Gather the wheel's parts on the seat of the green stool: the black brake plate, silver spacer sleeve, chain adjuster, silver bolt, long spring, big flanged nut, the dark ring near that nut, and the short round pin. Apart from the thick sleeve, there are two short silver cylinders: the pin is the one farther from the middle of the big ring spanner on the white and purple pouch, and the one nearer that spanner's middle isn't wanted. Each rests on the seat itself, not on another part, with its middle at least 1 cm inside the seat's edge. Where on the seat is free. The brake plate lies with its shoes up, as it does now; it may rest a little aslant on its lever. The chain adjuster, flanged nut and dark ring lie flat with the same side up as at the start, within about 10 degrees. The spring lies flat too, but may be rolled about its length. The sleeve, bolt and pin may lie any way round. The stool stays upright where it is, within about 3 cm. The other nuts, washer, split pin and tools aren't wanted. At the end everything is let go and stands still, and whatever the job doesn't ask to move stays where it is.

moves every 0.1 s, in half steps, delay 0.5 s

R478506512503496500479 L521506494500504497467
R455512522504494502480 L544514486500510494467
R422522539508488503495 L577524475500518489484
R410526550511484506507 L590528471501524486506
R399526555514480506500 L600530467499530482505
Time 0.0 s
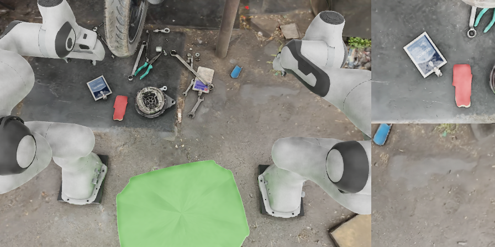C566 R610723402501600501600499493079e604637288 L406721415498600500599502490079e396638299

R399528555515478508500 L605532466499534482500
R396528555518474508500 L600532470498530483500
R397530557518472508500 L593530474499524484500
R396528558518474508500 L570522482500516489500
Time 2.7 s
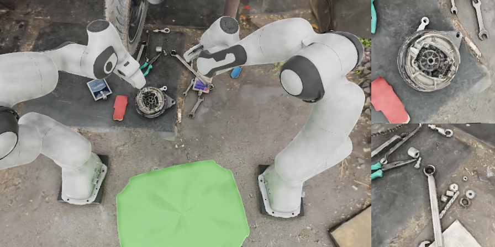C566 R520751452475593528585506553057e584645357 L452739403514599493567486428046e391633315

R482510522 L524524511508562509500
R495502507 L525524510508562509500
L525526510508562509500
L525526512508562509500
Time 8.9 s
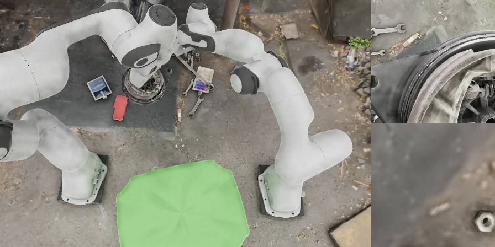C566 R511799486486598486580519558018e571709392 L477699384483598509445498416029e388634311

L494484378501470501490
L494482378501470501490
L492484377501470501490
L494484378501470501490
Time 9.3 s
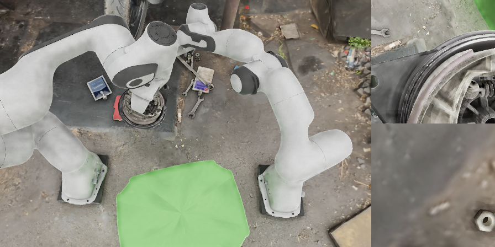C566 R511799486486598486580519558018e571709392 L476692358481598505465498406029e380639301

L495484379501472501490
L495484379501472501490
L497482378501474499490
L495484379501476499490
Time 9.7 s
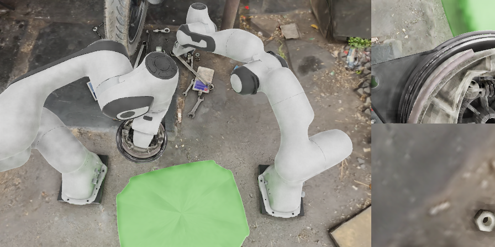C566 R511799486486598486580519558018e571709392 L475690331479598501486498401029e374645294

L495484379501476501490
L496486389501480501490
L500486400501482501490
L500488426500488500490
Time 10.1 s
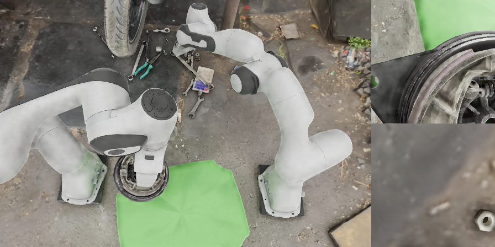C566 R511799486486598486580519558018e571709392 L475687304479598497505498400029e370649289

L501490445
L504494480
L503496497
L504498507
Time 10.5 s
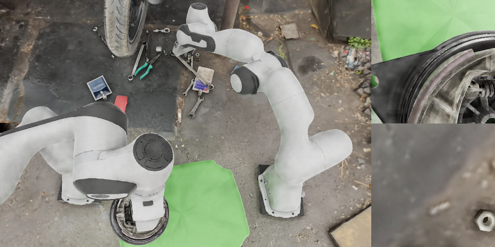C566 R511799486486598486580519558018e571709392 L473685280480598495518498402029e369652286

L503498506
L501498504
L501498504
L501498504
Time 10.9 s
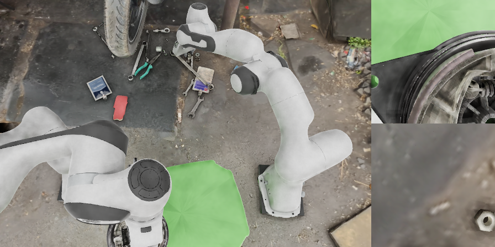C566 R511799486486598486580519558018e571709392 L473684272480598494519498402029e369653285

L500498503
hold
hold
hold
hold
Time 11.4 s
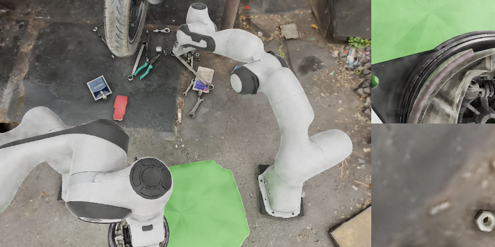C566 R511799486486598486580519558018e571709392 L474684272480598494520498402029e369653285

R503472503 L498520510
R505442506 L496542517
R508408485 L496570522
R507398461 L495582521
R502406422 L495588518
R497414405 L498588515500498500490
R499426392 L500578506
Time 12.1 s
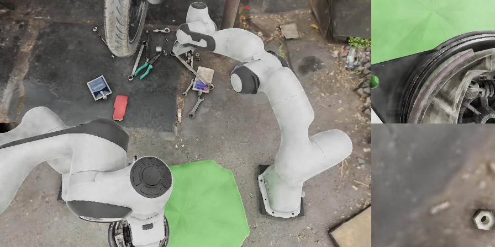C566 R511794487486598487579519558018e572702391 L473687275479598494521499402029e368654284

R497430391 L500566500
R498432388 L500544497
R493434386 L499532499
R493436386503492500490 L500514500
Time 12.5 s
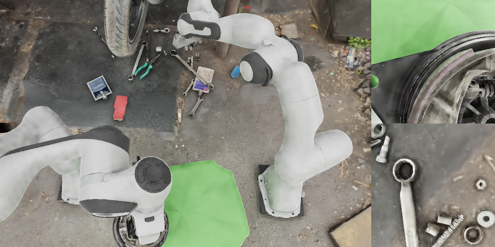C566 R512773474487598486579519558018e575678385 L472705279479598494521499402029e365657283

R495436388504484499490 L500504500
R495436388504480499490 L500500500500500497518
R496434389506480500490 L500500500499500499518
R495434388504478502490 L499502499499500499517
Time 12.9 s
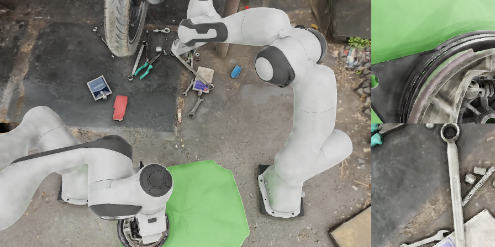C566 R511758451487598486579519558018e579655370 L472715279479598494521499402029e364659281

R495434388504476499490 L496508501
R495434388504476499490 L503486503
R493432389504476499490 L508458503
R496434389506474500490 L497422500
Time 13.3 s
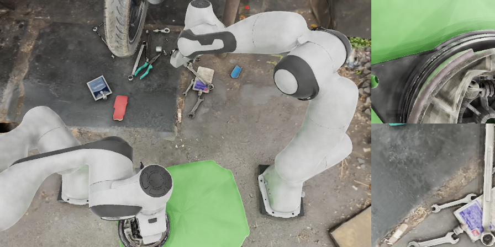C566 R509744427489599487571517569018e585641351 L473715279480598494522498402044e364659281

R495434391504472499490 L485406495
R495436388504472499490 L443408482
R495434391504472499490 L409420472
R496434389506472500490 L388440467
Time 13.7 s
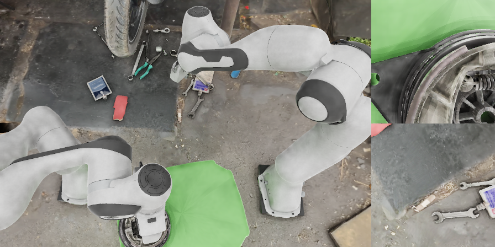C566 R508729403492599488557514581018e591633332 L473711279481598494521498402045e363658282

R498436388504472499490 L395450469
R499442387506472497490 L423466478
R500446385506472497490 L445474485
R503452383506472500490 L476490492
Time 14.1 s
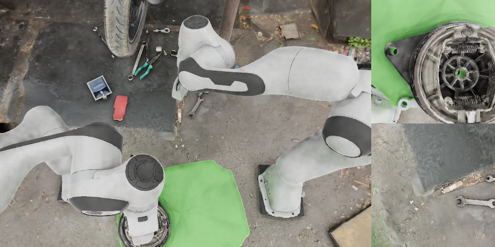C566 R507715379495599490538511592018e600631313 L463692275479598493521498402045e359659286

R508454381506472500490 L493498498
R509460380504474499490 L503504500
R511464379504476499490
R513470379504478499490
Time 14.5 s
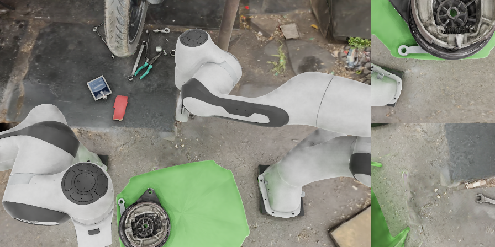C566 R506702355498600493518507598018e611634298 L445684270480598494521498402045e347665290

R516472376506480497490
R518478375506482497490
R518482375504482499490
R520486383503488500490
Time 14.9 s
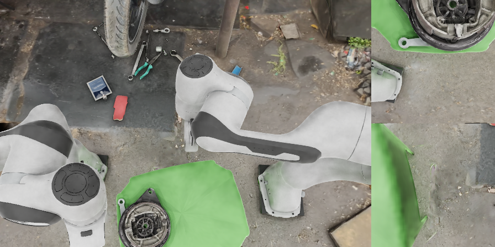C566 R508693329499600496497504600018e622638290 L444683270480598494521498402045e346666291

R519486388503492500490
R513488414
R508490435
R503496473
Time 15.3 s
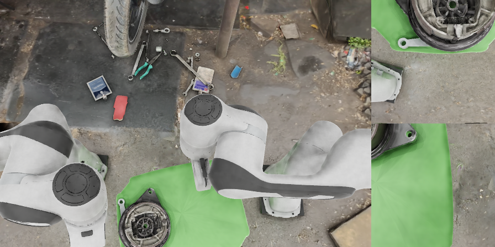C566 R512689302500600499482501598018e630642286 L444684270480598494521498402045e346666290

R500498492
hold
hold
hold
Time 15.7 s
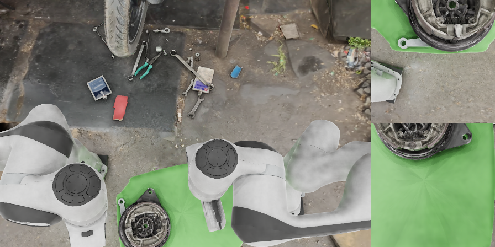C566 R516686283500600500478500598018e635644284 L444684270480598494521498402045e346666290

hold
R502516517501504499490
R504532534500508497490
R509556560500514497490
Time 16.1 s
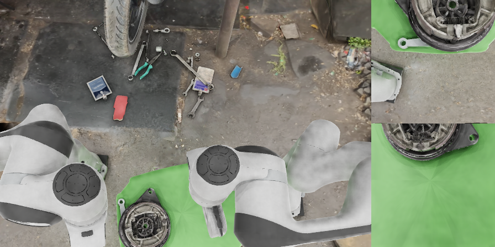C566 R516686281500600500478500598018e635644284 L444684270480598494521498402045e346666290

R511566568502516496490
R514576574500522494490
R512578576502524493490
R510586573500522494490
R510590564500520494490
R505590538500512497490
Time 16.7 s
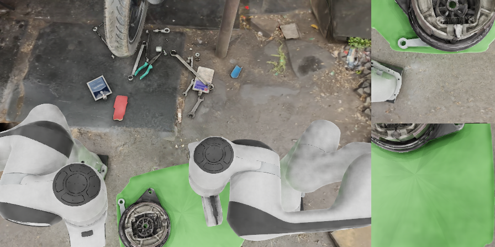C566 R518696292504600500488500599018e635645283 L444684270480598494521498402045e346666290

R501582518
R497560503
R497542500
R497518500
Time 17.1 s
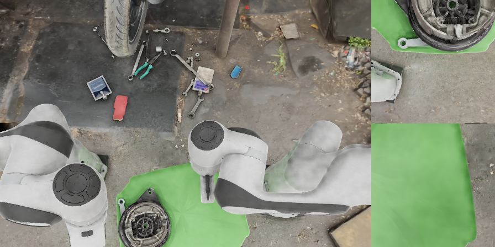C566 R521714307509600499505500600018e632645281 L444684270480598494521498402045e346666290

R499506499
hold
hold
R499500499500502500520
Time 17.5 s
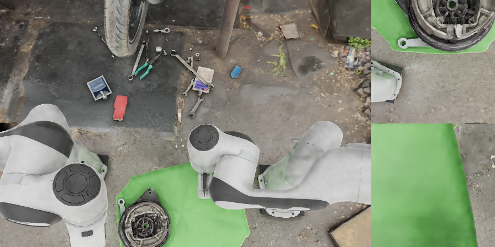C566 R521727310509600500507500600018e629643282 L444684270480598494521498402045e346666290

R499500499500502500520
R500500500500500500519
hold
hold
hold
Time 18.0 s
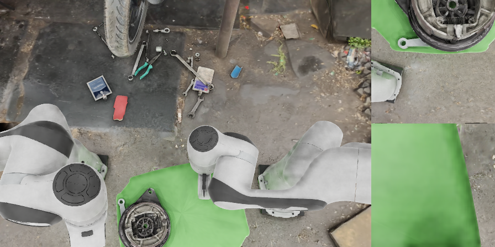C566 R521728310509600499507500600019e628643282 L444684270480598494521498402045e346666290

hold
hold
hold
R500472500
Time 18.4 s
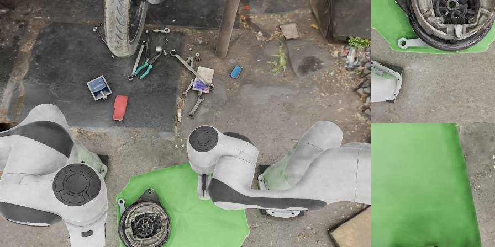C566 R521728310509600499507500600038e629643282 L444684270480598494521498402045e346666290

R500444500
R497426527
R498432554
R496462599
R495484619
R496514629500500497517
R493526626500500500517
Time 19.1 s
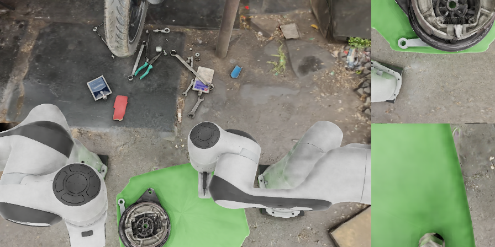C566 R521718311508600500507500600038e629643282 L444684270480598494521498402045e346666290

R495538622500498500510
R496544620
R498552619501520499500
R497552617503538500500
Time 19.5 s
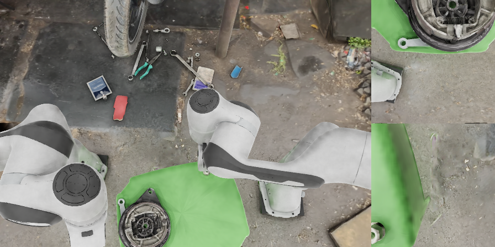C566 R520714334509600499507500600045e623640285 L444684270480598494521498402045e346666290

R497554612503550500500
R496554607503558500500
R496554602503558500500
R496550596503558500500
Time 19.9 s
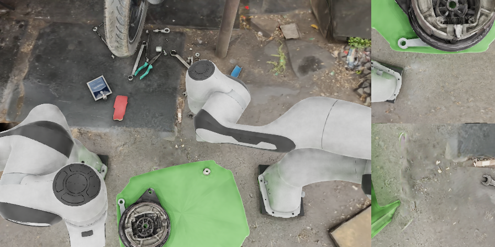C566 R520724360509600498514500599055e610634296 L444684270480598494521498402045e346666290

R496548590503560500500
R495546586503560500500
R497546585504558502500
R497544585504558499500
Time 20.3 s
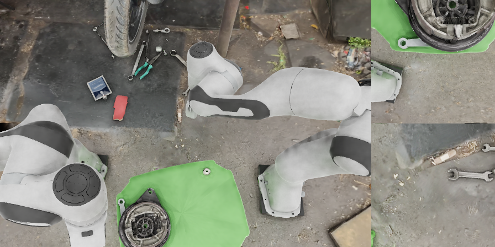C566 R521735383507600496553500585055e598632312 L444684270480598494521498402045e346666290

R498544583504558499482
R494544582503560500482
R497546582504560502500
R498544581503558500507
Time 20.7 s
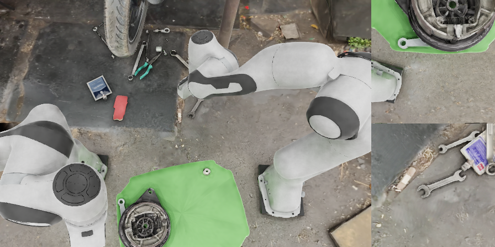C566 R521744401503600495585499552055e592633331 L444684270480598494521498402045e346666290

R498544583503558500500
R497546585503560500500
R496548588503560500500
R496550588503558500500
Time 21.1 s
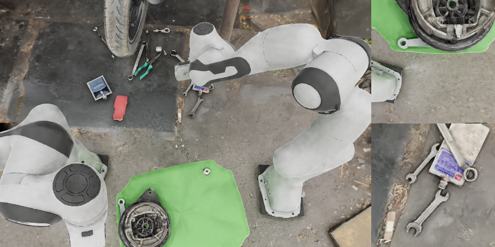C566 R521753418501600496600499508036e589638347 L444684270480598494521498402045e346666290

R496550593503558500500
R496554596503560500500
R496558605503560500500
R495562610503558500500
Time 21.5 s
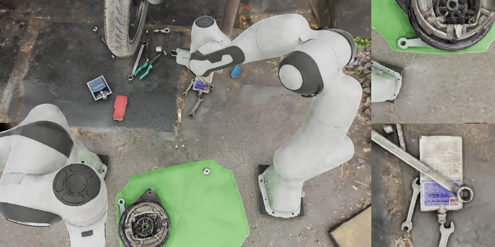C566 R521762436498600498593501462036e585646361 L444684270480598494521498402045e346666290

R496560607501546499500
R497556600501536499500
R497540576500518500500
R498530557
